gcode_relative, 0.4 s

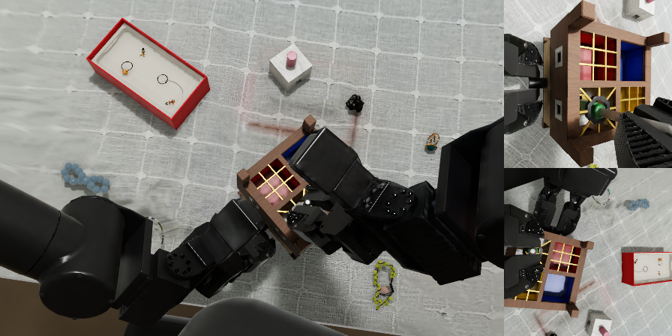R 304 -12 158, 23 42 -88, 87 -49 0, 9. L 280 50 31, 46 -41 -79, -67 -74 0, 15. Camera 154 39 867, 26 4 -97, 14 -99 0

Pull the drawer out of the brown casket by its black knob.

T1 G91 G1 X1.4 Y0.5 Z-8.4 A0.2 B-0.1 C0.1 S0.0
T2 G91 G1 X0.0 Y0.0 Z0.0 A0.0 B0.0 C0.0 S0.0
